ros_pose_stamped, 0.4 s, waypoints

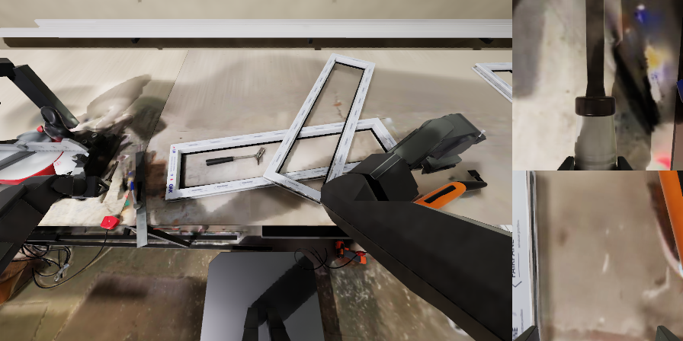R 505 -496 162, 6 -33 -94, -99 -16 0, 59. L 472 584 56, 37 2 -93, 6 -100 0, 22. Base. Camera 217 27 626, 50 0 -87, 0 -100 0
right_pose: {position: {x: 0.5054, y: -0.4961, z: 0.1623}, orientation: {x: 0.750, y: -0.639, z: 0.131, w: 0.110}}
right_gripper: {position: 0.0590}
left_pose: {position: {x: 0.4715, y: 0.5845, z: 0.0564}, orientation: {x: -0.982, y: -0.031, z: -0.189, w: 0.006}}
left_gripper: {position: 0.0217}
base: {forward: 0.0000, left: 0.0000, turn_left: 0.000}

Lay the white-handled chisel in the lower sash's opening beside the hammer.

right_pose: {position: {x: 0.5054, y: -0.4959, z: 0.1620}, orientation: {x: 0.750, y: -0.639, z: 0.131, w: 0.110}}
right_gripper: {position: 0.0600}
left_pose: {position: {x: 0.4908, y: 0.5219, z: 0.0916}, orientation: {x: -0.976, y: 0.075, z: -0.202, w: -0.023}}
left_gripper: {position: 0.0000}
base: {forward: 0.0000, left: 0.0000, turn_left: -0.001}
